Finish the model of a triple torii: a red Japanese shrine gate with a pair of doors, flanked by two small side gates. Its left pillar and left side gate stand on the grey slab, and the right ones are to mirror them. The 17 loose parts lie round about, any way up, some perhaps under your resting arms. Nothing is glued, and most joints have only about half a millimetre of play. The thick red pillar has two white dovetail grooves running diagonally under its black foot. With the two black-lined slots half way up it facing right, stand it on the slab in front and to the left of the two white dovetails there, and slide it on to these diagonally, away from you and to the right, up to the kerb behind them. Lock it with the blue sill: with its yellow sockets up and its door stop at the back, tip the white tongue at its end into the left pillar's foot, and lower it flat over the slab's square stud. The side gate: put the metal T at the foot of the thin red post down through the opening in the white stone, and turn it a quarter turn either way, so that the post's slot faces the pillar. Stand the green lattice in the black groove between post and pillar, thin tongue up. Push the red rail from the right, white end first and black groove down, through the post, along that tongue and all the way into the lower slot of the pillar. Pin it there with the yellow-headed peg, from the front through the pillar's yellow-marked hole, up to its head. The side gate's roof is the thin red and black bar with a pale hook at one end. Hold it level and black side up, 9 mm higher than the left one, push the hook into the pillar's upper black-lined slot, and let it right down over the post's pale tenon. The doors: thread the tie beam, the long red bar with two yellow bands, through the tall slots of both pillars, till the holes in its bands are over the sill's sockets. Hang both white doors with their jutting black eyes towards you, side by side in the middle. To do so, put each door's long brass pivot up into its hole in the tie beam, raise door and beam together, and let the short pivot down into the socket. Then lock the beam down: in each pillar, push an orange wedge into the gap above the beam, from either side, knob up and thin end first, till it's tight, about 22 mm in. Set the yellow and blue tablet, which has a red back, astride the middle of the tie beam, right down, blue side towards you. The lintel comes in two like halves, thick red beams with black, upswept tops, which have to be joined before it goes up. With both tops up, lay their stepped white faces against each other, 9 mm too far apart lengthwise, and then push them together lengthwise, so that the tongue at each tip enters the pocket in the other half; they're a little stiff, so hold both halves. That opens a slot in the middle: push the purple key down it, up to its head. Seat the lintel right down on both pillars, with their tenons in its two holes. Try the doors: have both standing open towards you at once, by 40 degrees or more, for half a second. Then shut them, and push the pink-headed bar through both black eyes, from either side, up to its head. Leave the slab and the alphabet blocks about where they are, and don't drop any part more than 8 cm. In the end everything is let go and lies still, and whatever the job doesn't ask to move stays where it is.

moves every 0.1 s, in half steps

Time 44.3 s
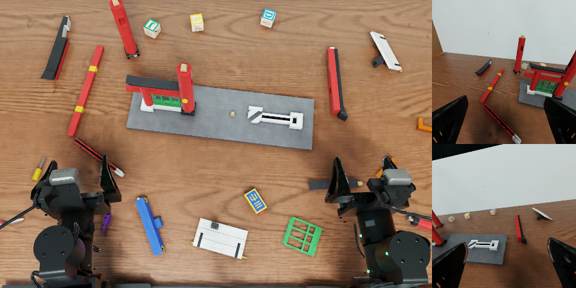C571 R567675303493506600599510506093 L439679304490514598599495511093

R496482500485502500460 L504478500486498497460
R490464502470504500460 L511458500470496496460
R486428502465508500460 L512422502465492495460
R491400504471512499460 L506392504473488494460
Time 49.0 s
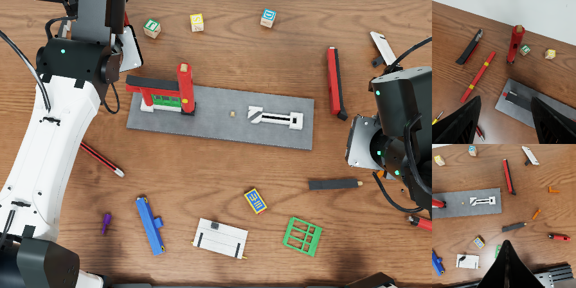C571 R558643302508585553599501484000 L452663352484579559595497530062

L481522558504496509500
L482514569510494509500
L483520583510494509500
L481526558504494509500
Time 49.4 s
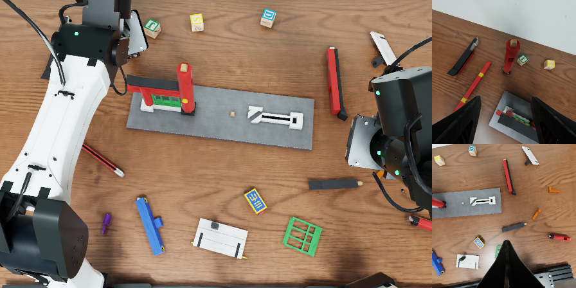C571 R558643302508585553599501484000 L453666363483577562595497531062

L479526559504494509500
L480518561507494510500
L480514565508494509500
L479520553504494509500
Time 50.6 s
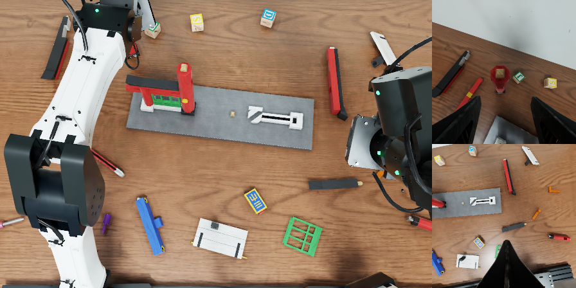C571 R558643302508585553599501484000 L454673380480573566594497533062

L478508520501496508500
L478506514501496508500
L478504509501496508500
L477504508501496508500
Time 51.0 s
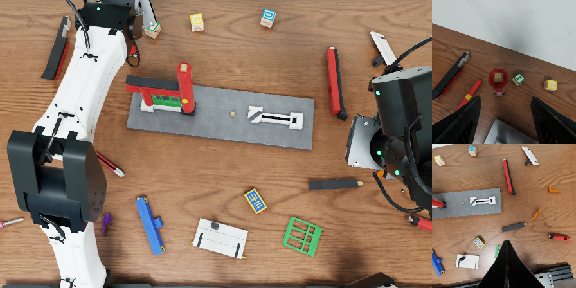C571 R558643302508585553599501484000 L454674382480572566594497533062

L477504508501496506500
L478504505501496506500
L482504503501496506500
L488502503
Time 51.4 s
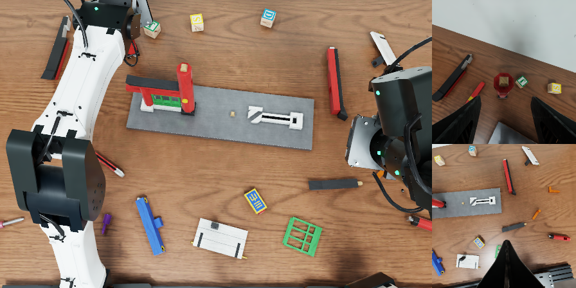C571 R558643302508585553599501484000 L452674382477571566594499534062

L496504500
L498504501
hold
hold
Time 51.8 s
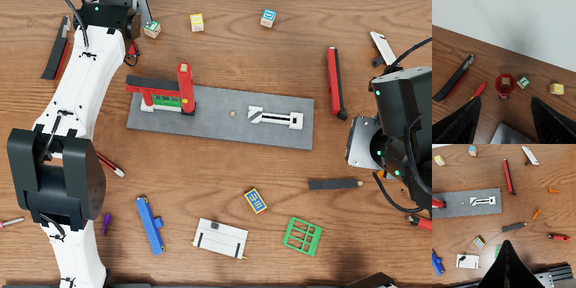C571 R558643302508585553599501484000 L451674382476571566594500535062

hold
hold
L499512509
L496522517
L494530522
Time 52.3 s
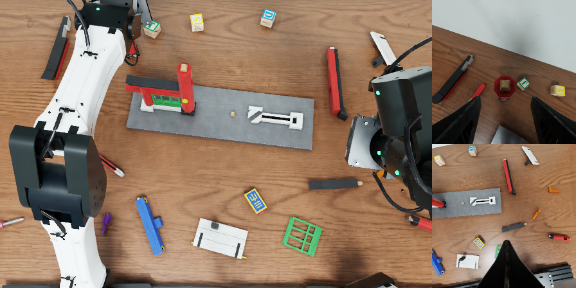C571 R558643302508585553599501484000 L451676384476571566594500535062

L494528522
L496518521
L501506517
L502502514
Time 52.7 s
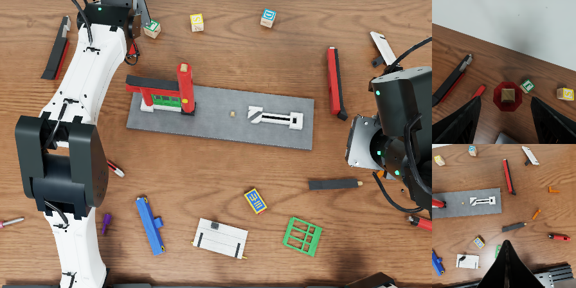C571 R558643302508585553599501484000 L449681387475571565593501536062

L502502514
L502506514
L502504510
L502504510
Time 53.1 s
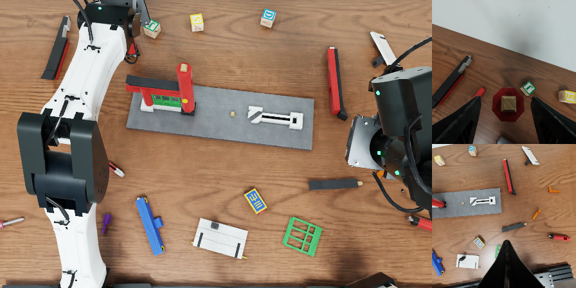C571 R558643302508585553599501484000 L448682388474571565593501536062

L503502512
L505500511
L505500507
L509498505
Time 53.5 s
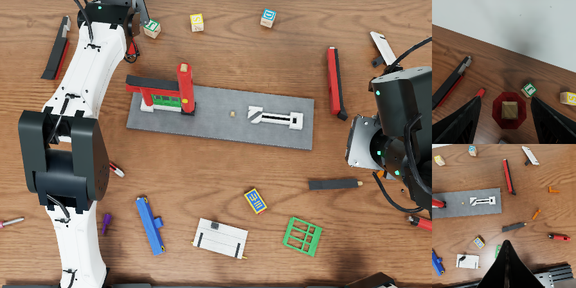C571 R558643302508585553599501484000 L448683389474571565593501536062

L508496503
L509496505
L509496505
L508496503
L507500501
L504502500
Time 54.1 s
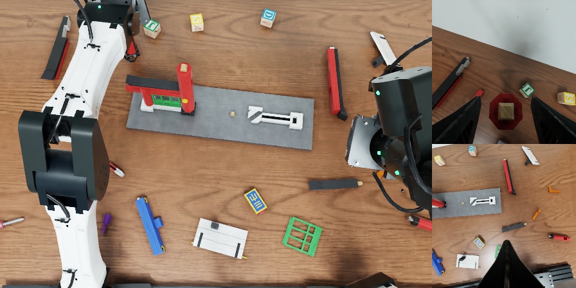C571 R558643302508585553599501484000 L449682390476571566594500535062

hold
hold
hold
hold
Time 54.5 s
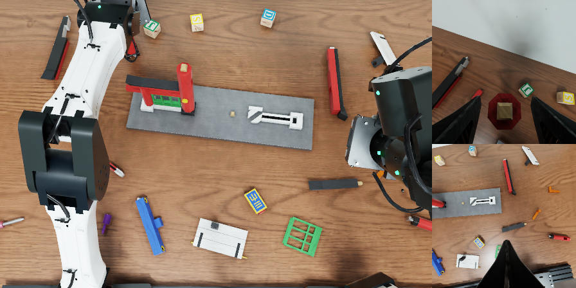C571 R558643302508585553599501484000 L449682390476571566594499535062

L500500500498500501460
L500500500498500501460
L500500500498500501475
L499502498498500501487
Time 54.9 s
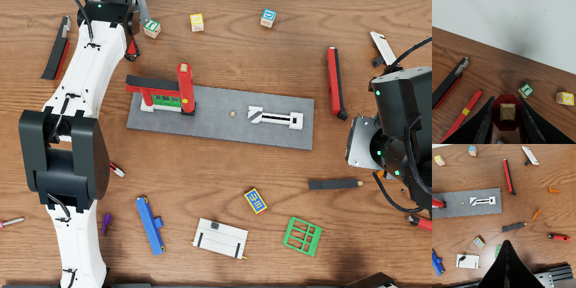C571 R558643302508585553599501484000 L449682390476571566594499535028

L499502498498500501488
L499502498500500500488
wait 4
L501488497
L504474498
L511444495500504500490
L517418499502506499490
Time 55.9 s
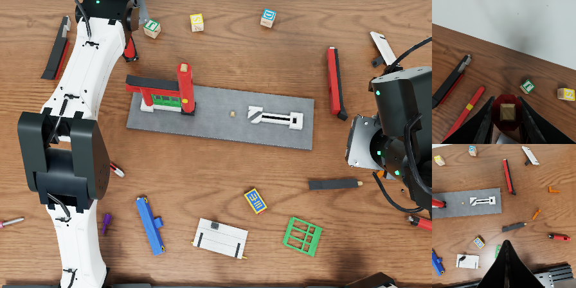C571 R558643302508585553599501484000 L449680388476574563594502534028

L553394501508520499490
L585386501510532498490
L604412495507540497490
L613432495507542497490
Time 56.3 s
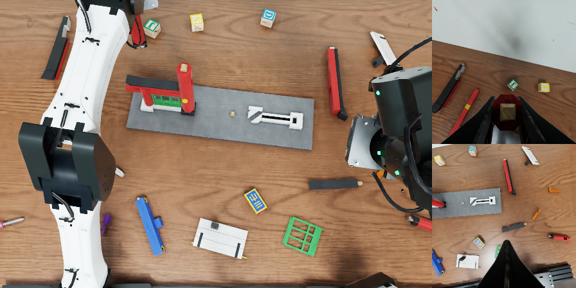C571 R558643302508585553599501484000 L459666388485573567598500521028

L603452491503540497490
L597462489503540497490
L599466492506542498490
L596476491504540498490
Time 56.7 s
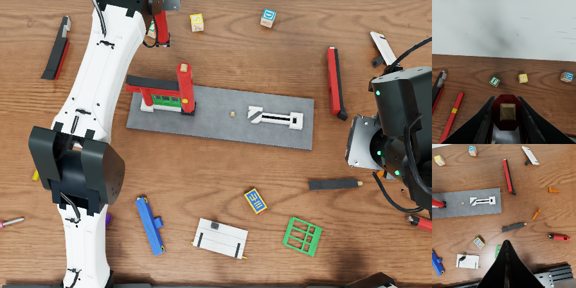C571 R558643302508585553599501484000 L473663386499573568600500501028

L601480492506542498490
L602486489503542497490
L597492489503540497490
L600500490503540497490
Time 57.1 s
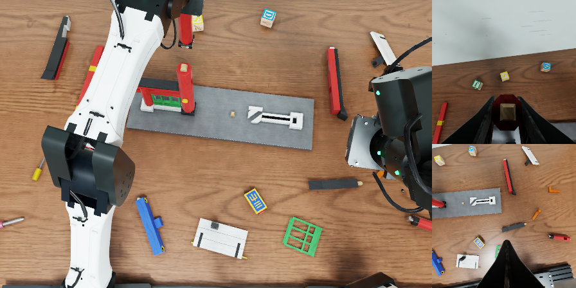C571 R558643302508585553599501484000 L487663385513573567598500482028

L601506487503540497490
L600508490505540496490
L593518489505538496490
L582526489503534497490
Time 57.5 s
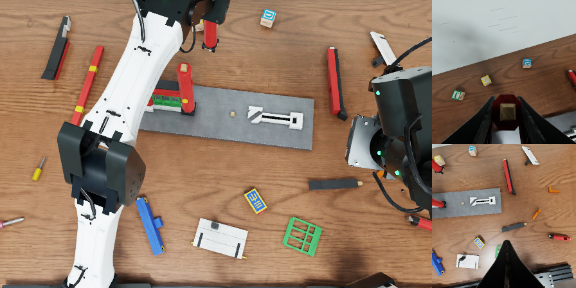C571 R558643302508585553599501484000 L501665384526571566593499464028

L568538486499530498490
L548554486496522500490
L534558488494516501490
L523552488494510501490
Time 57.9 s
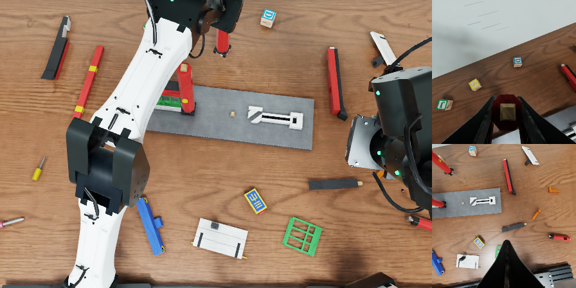C571 R558643302508585553599501484000 L507671384532571563589499455028

L521538489497508499490
L519526490497506499490
L518520486497506499490
L517516488
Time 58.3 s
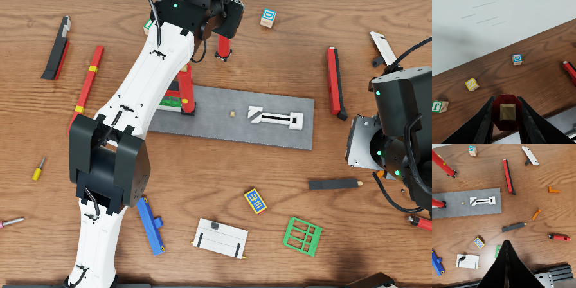C571 R558643302508585553599501484000 L508676384533571562589499454028

L514520487
L514516487
L515512489
L515504489
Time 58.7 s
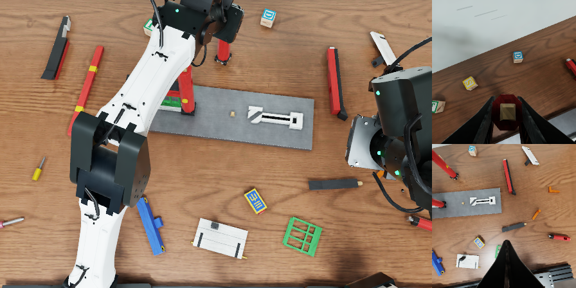C571 R558643302508585553599501484000 L508679384532572562589499454028

L514500487
L514496487
L514496487
L515494489
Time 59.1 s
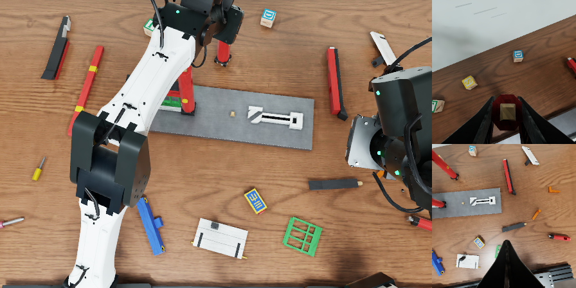C571 R558643302508585553599501484000 L508680383532572561589499454028

L515492489
L513490490
L508488492
L503486497
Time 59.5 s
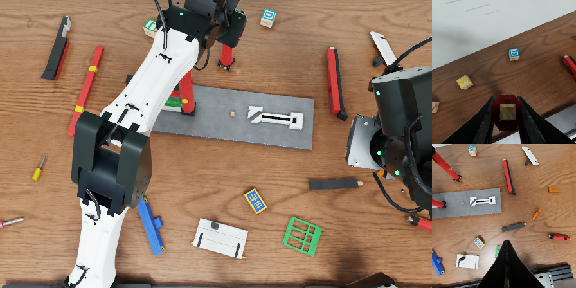C571 R558643302508585553599501484000 L510682382534573560588498452028

L499484498
L498482501
L497482499
L497482499
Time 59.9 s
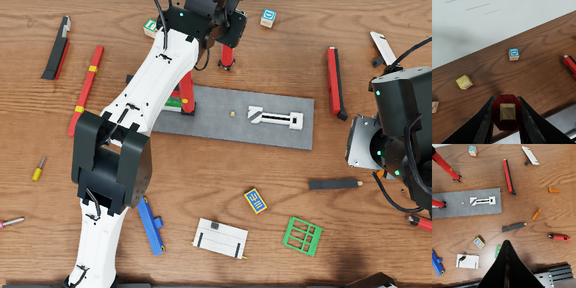C571 R558643302508585553599501484000 L510681382534572560588498452028

L497488499
L496496500
L494508502
L494520501
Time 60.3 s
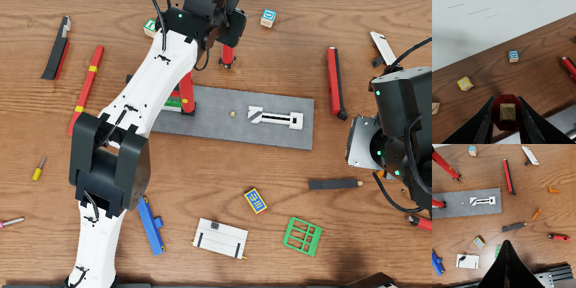C571 R558643302508585553599501484000 L510681382535571561588498452028

L494520501
L496514500
L498504501
L496504500
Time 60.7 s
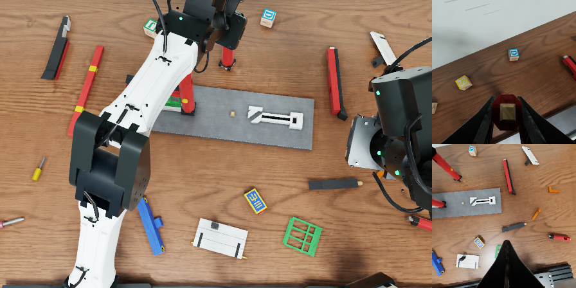C571 R558643302508585553599501484000 L510682382535571561588498452028

L497504499
L497504499
L498504501
L498504501
L498504501
L498504501
L498504501
L498504501
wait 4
L500502500
L500500500
hold
hold
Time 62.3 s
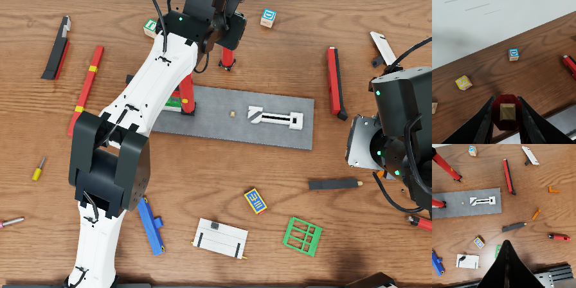C571 R558643302508585553599501484000 L510682382535571561588498452028

L500500500500500500530
L500500500500500500530
L500500500500500500518
hold
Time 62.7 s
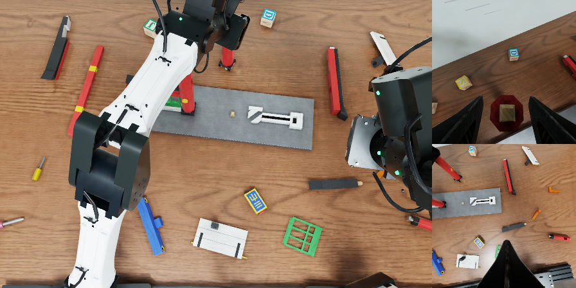C571 R558643302508585553599501484000 L510682382535571561588498452057

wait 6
L493486490
L486474478
L488456466504494500500
L491436465510488498500
L497432473518476497505
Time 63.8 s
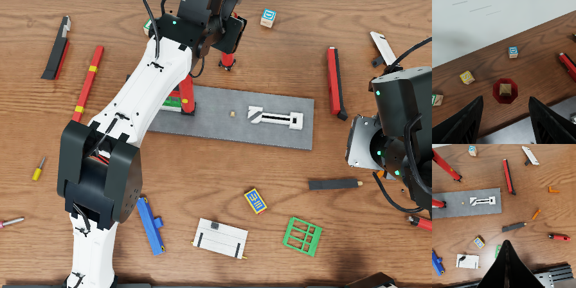C571 R558643302508585553599501484000 L508676377534570563588499453058

L503438481524464496505
L507464482524456496500
L504486485523450497500
L495512489523446497500
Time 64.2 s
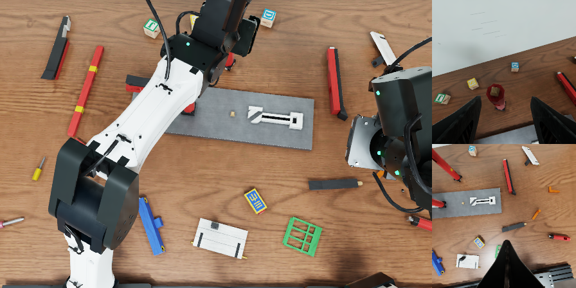C571 R558643302508585553599501484000 L512669374525558578595502468061

L488526492525444498500
L485542489523444499500
L482552488521448498500
L483568490521450498500
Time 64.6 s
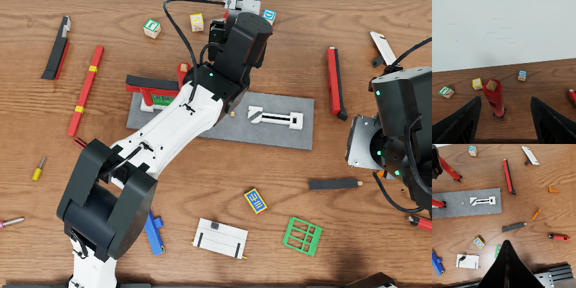C571 R558643302508585553599501484000 L513673373509545589599502489061

L483592492517452499500
L484596494508460503500
L485620491503464507500
L487620490506466504500
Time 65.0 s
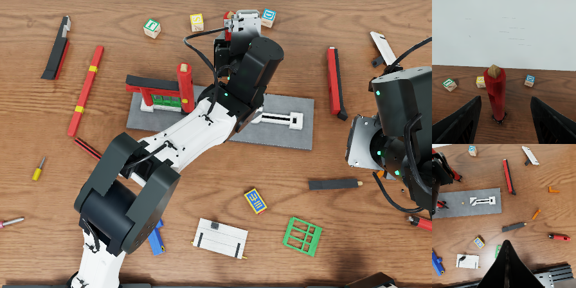C571 R558643302508585553599501484000 L513681372495535593600500506061

L491618489508468503500
L489612485502472506500
L487600486502476506500
L488584488504478505500
